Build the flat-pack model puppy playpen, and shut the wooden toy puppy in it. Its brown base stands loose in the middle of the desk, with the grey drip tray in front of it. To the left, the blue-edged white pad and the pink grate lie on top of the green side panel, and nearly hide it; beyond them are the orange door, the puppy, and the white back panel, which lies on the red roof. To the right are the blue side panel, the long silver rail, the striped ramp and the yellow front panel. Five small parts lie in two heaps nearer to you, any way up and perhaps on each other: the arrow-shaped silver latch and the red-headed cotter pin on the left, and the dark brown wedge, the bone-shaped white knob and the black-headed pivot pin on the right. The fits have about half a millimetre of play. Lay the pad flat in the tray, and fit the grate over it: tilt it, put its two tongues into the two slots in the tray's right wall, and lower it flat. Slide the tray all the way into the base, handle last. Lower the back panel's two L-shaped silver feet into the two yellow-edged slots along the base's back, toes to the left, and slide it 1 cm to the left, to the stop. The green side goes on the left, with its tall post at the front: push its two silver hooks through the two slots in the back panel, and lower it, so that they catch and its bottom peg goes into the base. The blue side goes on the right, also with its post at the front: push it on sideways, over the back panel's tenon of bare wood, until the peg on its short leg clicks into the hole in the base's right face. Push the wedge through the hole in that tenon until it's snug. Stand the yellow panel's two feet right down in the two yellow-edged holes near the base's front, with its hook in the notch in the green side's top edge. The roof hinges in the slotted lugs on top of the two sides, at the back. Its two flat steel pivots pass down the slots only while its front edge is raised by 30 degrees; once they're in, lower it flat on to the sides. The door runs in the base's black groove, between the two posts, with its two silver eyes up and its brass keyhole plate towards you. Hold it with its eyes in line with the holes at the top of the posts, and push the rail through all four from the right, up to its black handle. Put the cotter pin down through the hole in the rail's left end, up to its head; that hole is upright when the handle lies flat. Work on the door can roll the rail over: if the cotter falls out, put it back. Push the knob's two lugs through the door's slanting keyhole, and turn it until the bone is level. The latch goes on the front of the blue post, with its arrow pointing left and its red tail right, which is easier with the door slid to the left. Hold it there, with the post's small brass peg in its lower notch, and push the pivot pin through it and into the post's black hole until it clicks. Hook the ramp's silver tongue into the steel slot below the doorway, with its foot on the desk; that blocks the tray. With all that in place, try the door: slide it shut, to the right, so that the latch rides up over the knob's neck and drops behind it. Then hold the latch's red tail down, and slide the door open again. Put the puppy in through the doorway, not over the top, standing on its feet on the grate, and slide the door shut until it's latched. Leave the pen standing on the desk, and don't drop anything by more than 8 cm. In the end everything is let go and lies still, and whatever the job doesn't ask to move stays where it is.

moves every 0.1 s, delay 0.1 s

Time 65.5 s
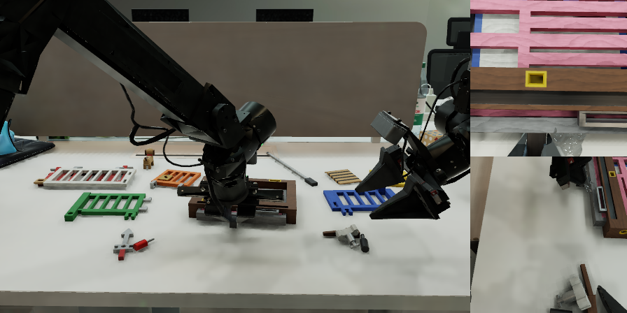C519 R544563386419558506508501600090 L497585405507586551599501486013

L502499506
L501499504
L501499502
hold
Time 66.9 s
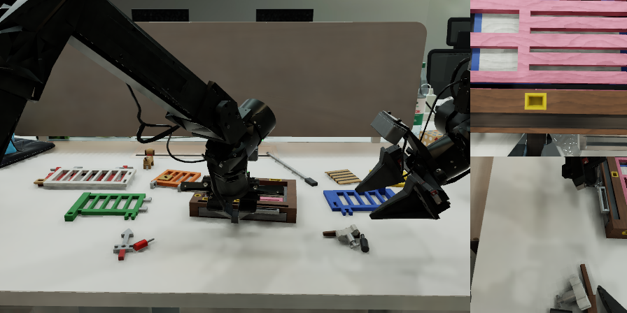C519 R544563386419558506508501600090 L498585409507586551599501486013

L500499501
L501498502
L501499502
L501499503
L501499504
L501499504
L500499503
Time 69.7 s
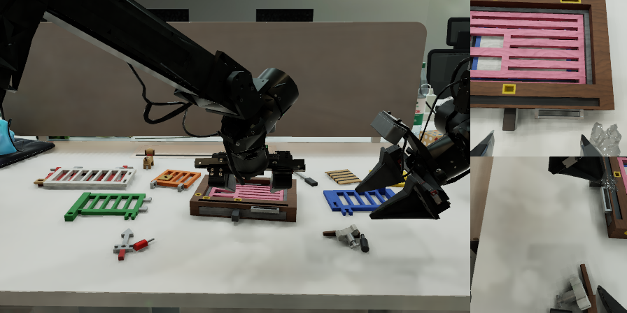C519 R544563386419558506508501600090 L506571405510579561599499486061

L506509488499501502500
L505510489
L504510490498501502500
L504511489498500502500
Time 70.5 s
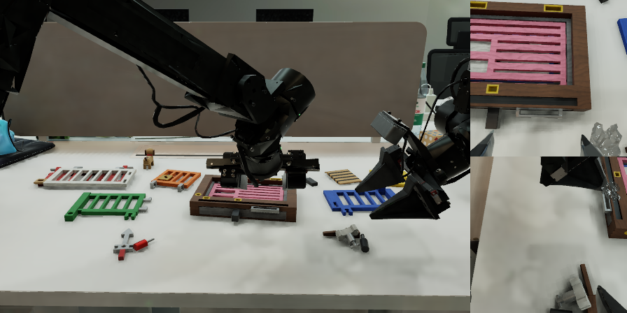C519 R544563386419558506508501600090 L511569404511575566599498486061

L497513492496501503500
L497512492496501503500
L497511493496501503500
L499507495497501501500
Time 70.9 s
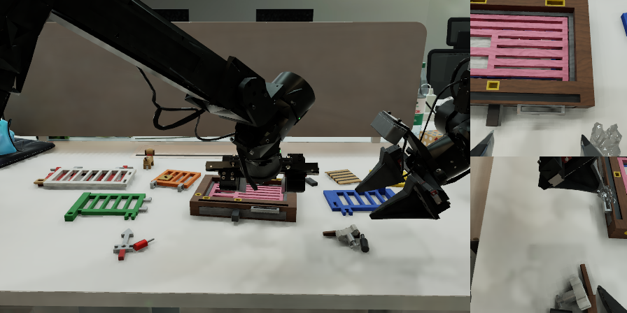C519 R544563386419558506508501600090 L510570403510575565599499486061

L500504497
L501502498
hold
hold
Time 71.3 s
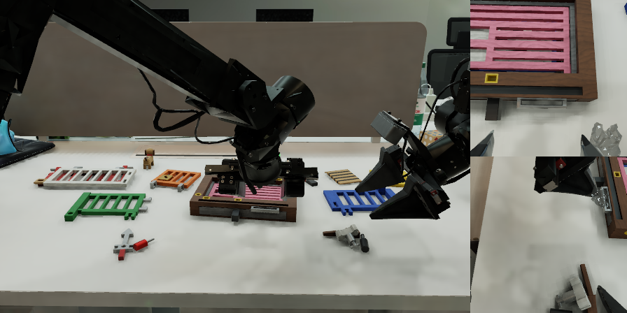C519 R544563386419558506508501600090 L510572402509577563599500486061

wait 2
L501507507
L502514512
L502514513
L502508513
L504505512
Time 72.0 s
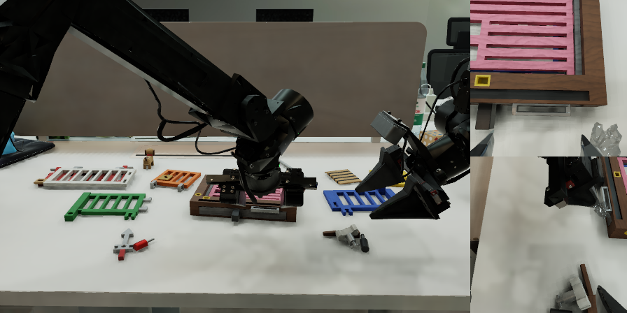C519 R544563386419558506508501600090 L510577404509578562599500486061

L504505510
L503505507501501501500
L503503507
L502503508
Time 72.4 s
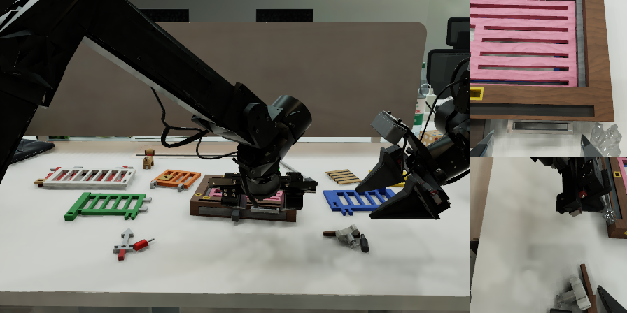C519 R544563386419558506508501600090 L511580407509578562599500486061

L501501507
L501501506
L502502507
L502501505
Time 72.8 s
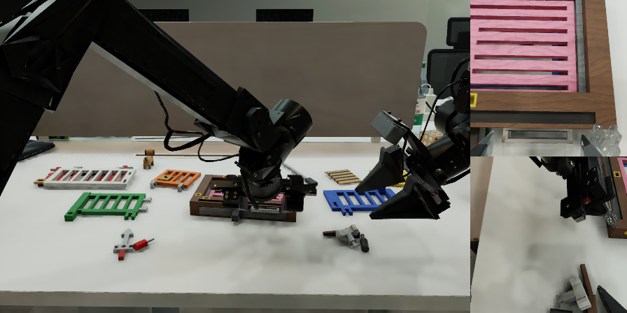C519 R544563386419558506508501600090 L511582409509578562599500486061

L502499503
L502497503
L501497503
L501497503501501499460
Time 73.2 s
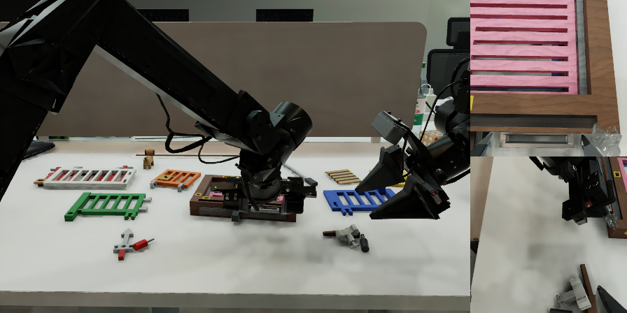C519 R544563386419558506508501600090 L511583409509578562599501485061

L501497503501501499460
L501497503501500499460
L501497503501500499460
L501497502501501499460
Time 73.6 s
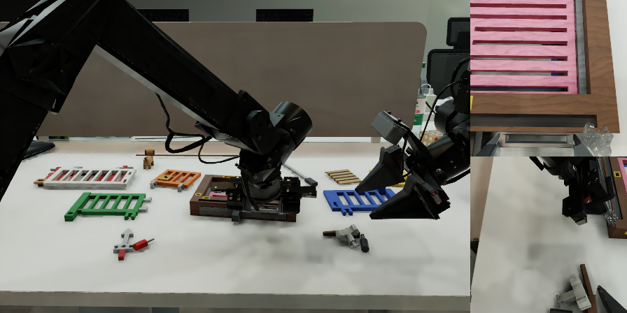C519 R544563386419558506508501600090 L511583409509578562599501485050

L501498502
L501498502
L501498501
L501498501
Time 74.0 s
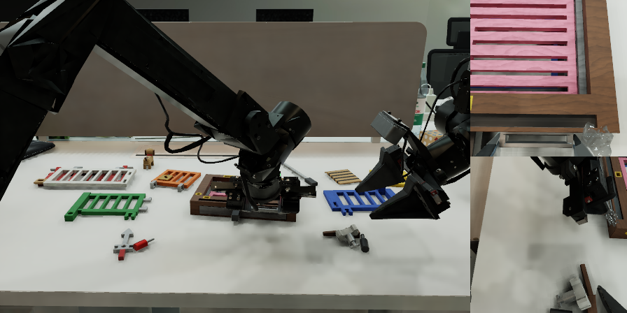C519 R544563386419558506508501600090 L511583409509578562599501484050

L501498501
L501498501
L501498501
L501498501
L501498501
L501498501
L501498501
L501498501
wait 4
L501499496501498500490
L502499492501496499490
L501499489501495499490
L500499486500494500490
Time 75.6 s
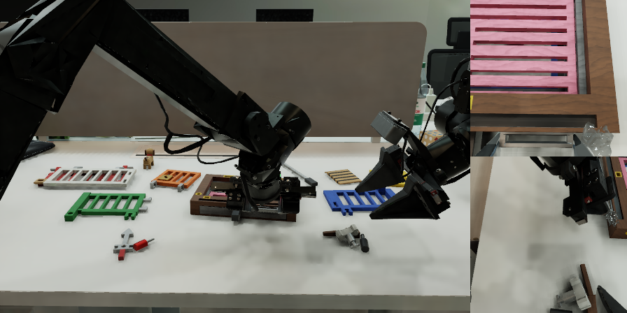C519 R544563386419558506508501600090 L511583409509577563599500485050

L500499484499494500490
L499500484499493500490
L498500485499493500490
L496500486499494501490
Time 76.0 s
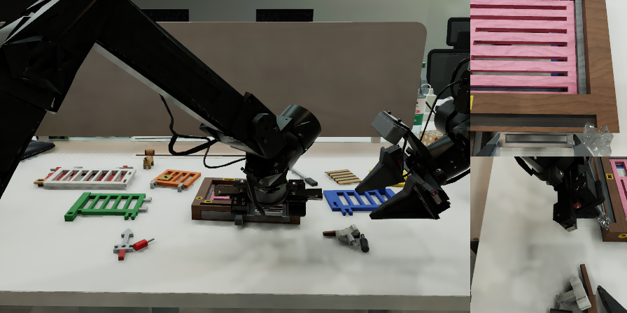C519 R544563386419558506508501600090 L513582406508577563599500489050

L495500488499494501490
L495501488500494501490
L495501487500494501490
L495501488500494501490
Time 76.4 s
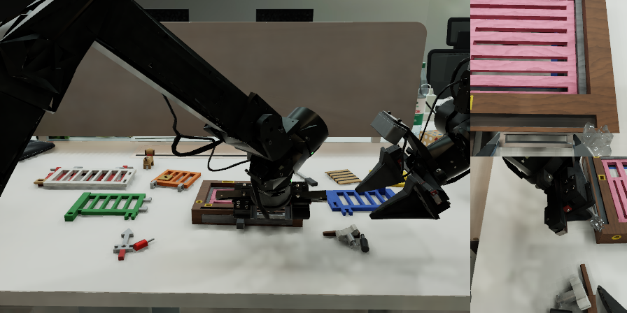C519 R544563386419558506508501600090 L513582403506577563600499492050

L495500491499495501490
L494501494499496501490
L494501495499496501514
L494501495499496501513
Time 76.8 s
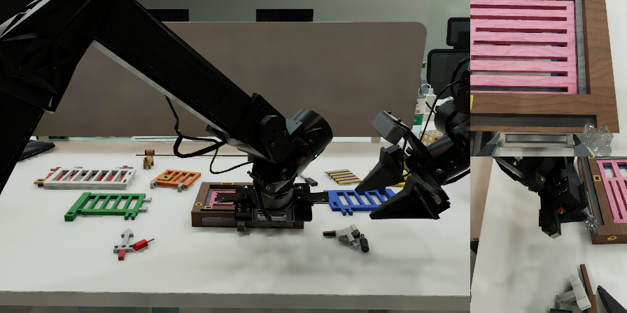C519 R544563386419558506508501600090 L514582401505577564600499494050

L494501495499497502511
L492505495499498504500
L492508494498499505500
L494507496498500504500
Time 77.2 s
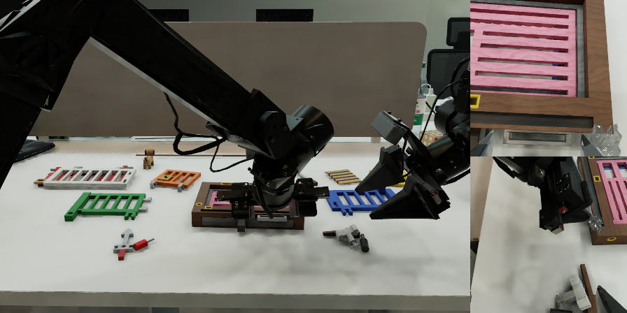C519 R544563386419558506508501600090 L514580401505576565600497497061

L496505497499500503500
L498504498
L499503499
L499503499
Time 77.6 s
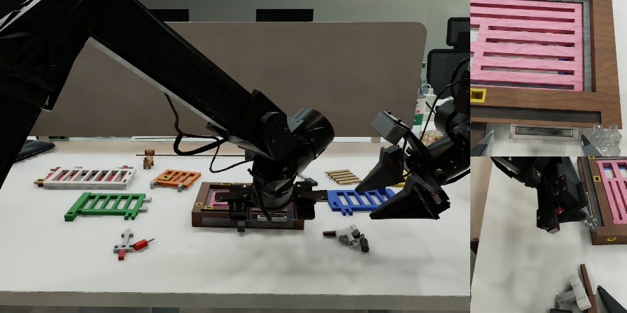C519 R544563386419558506508501600090 L512581400502577564600499497061

hold
hold
hold
hold
R508503516494509492485 L500492493
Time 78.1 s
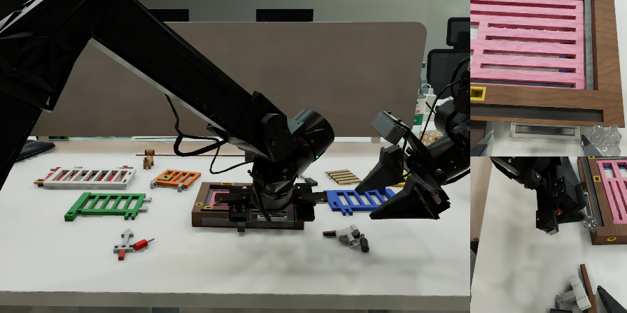C519 R544563386419558506508501600090 L512582400502577564600500497061

R517506533488517484485 L499483485
R521509539487525480481 L484475489499500500500
R519510533487529480489 L470470500498499499500
R517508530490532483485 L456477516497499499494
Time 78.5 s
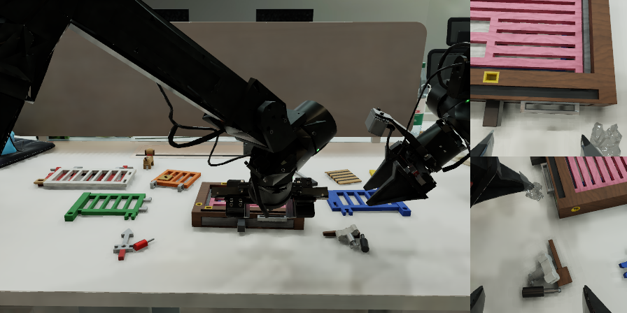C519 R550565397434573514530508595068 L509576396502577563600500497062

R517505531494535485490 L451485523496500499494
R517503530498537488486 L451490526496501499492
R517502529501537489491 L453489526497502498495
R517502529503538493487 L454489527498502498492
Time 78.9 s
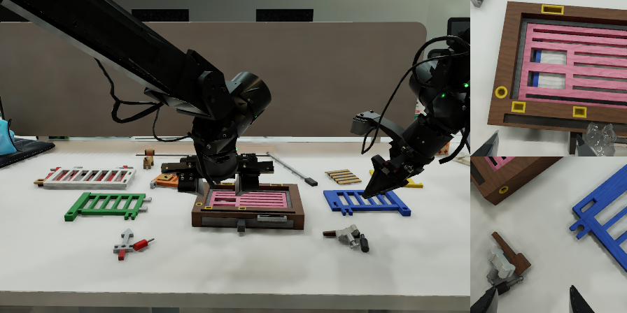C519 R556568406458586531567506574050 L489571404499580560600500501054

R517502530506538495491 L454490527498503498494
R517500532509539498486 L454492527499503498492
R517499533512538500490 L454493527500503497494
R519499537514538502482 L454494528502504497492
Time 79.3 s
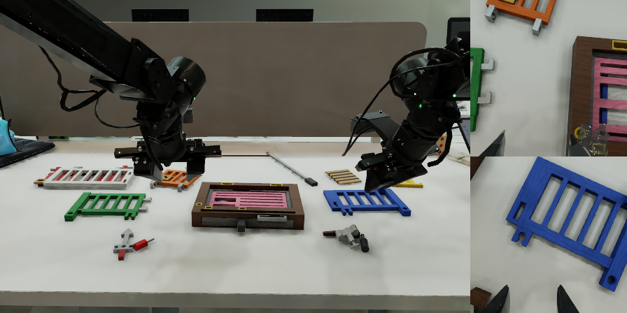C519 R561570414480586547590498543035 L471569413500582558600500501045

R521501540515537504487 L453494529503504497494
R515498528511524503493 L454495529504504498492
R508496514507511502500 L455496529505504498494
R503495506503504500500 L455498530506504499492
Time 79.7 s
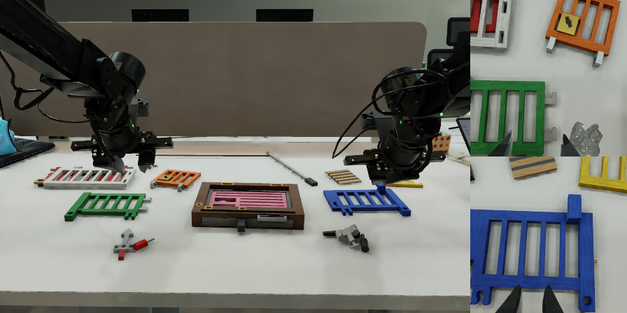C519 R567571424500578562600498503018 L448569424501580559600498501034

R502497504502502499500 L454500531506504500494
R502497504 L455499532507505500492
R502497504 L454499532507505500494
R502497504 L454500532507504500492
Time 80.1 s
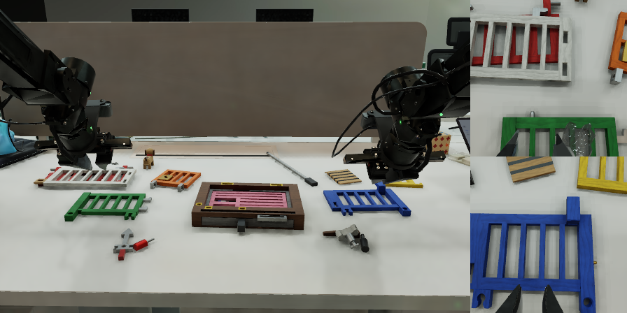C519 R567571424500578563600499502018 L428571433500578563600499500024

R501497503 L454501532507504501494
R501498502 L474499522505504500500
L494495511504504500500
L507493505503504499500
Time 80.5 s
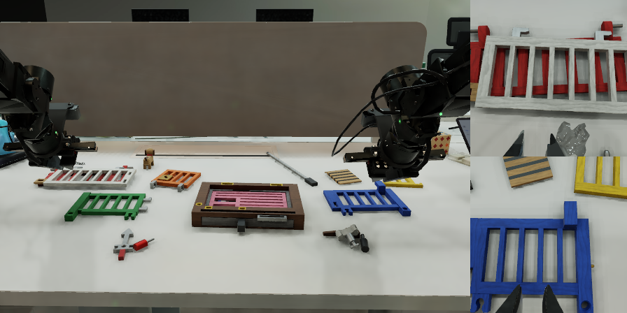C519 R567570425501577564600498501018 L411574441499575566600501500018

L507493504503503498500
L504493504503502498500
L503493504503502499500
L502495503
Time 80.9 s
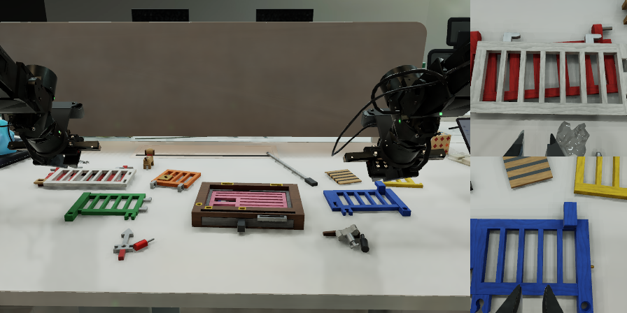C519 R567570425501577564600498501018 L413573442501574567600501497018

L501496502
L501496501
L500497500
hold
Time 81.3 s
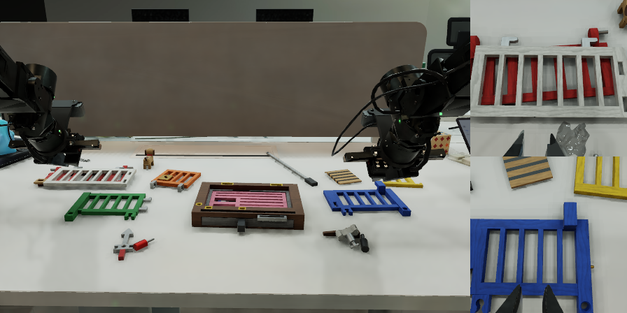C519 R567570425501577564600498501018 L414572442502573568600501496018

hold
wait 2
L501511510
L501520519
L501521517
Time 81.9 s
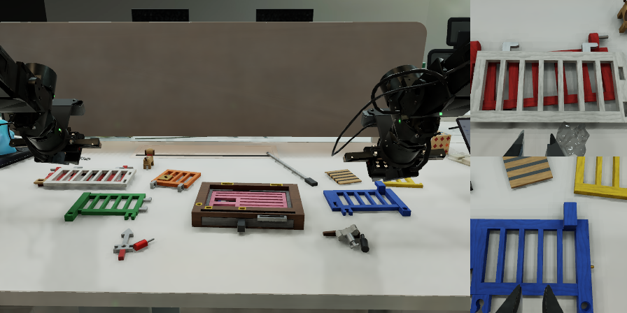C519 R567570425501577564600498501018 L414572443502573569600501496018

L501519513500499500500
L501514515
L500514514
L499512508
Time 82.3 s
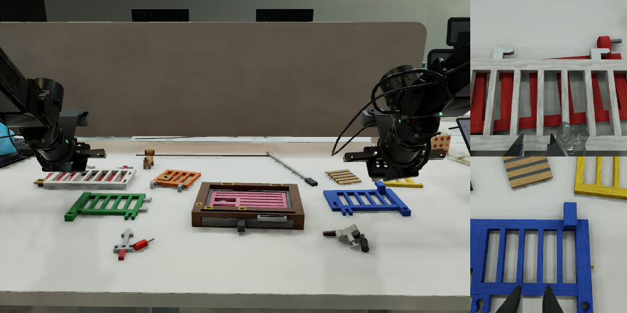C519 R567570425501577564600498501018 L413580450502572569600501496018

L499509507
L500509508
L500509507
L500509506
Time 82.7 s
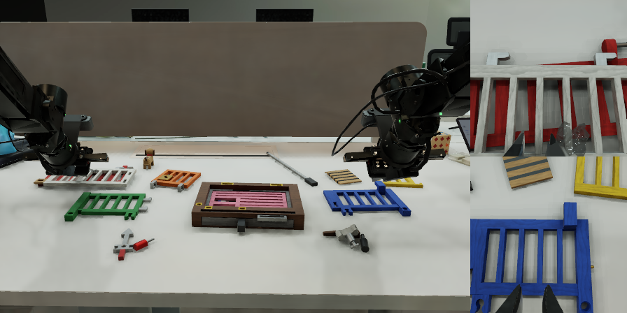C519 R567570425501577564600498501018 L413582452502572569600501496018

L500507504
L500508504
L500509505
L499507505
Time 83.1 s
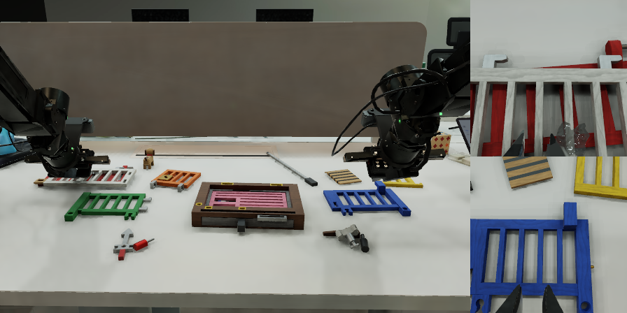C519 R567570425501577564600498501018 L413584454502572569600501496018

L499505502
L500503501
L500504500
L500503500
L499503500500499500483
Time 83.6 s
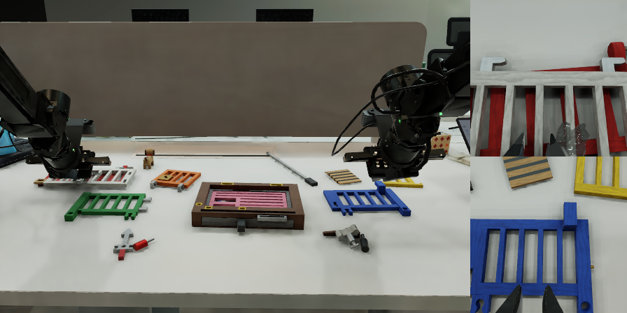C519 R567570425501577564600498501018 L413585455502572569600501496018

L500503500500499500483
L500503500500499500494
L500502499499500499495
L500502499499500499495
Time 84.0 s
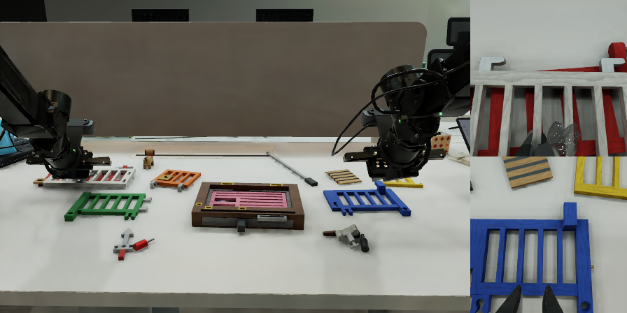C519 R567570425501577564600498501018 L413585455501572570600501497006

L501502499499500500495
L501502499
L500502499
L500502499
L500502499
L500502499
L500502499
L500502499
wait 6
L501487499500501501495
L503473498500502501495
L516459497500511510495
L529445501503520519495
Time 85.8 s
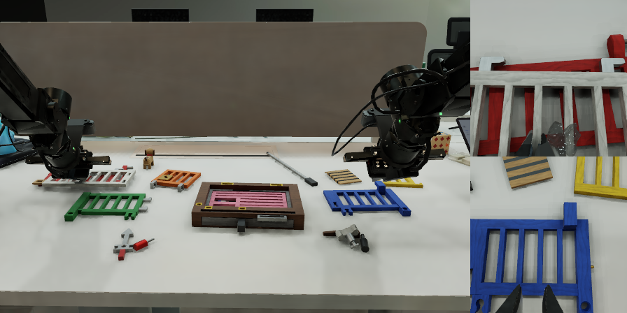C519 R567570425501577564600498501018 L414584453501575566600502496006

L538443502505527525495
L536450499505530527495
L531460497504530528495
L528462498504530528495
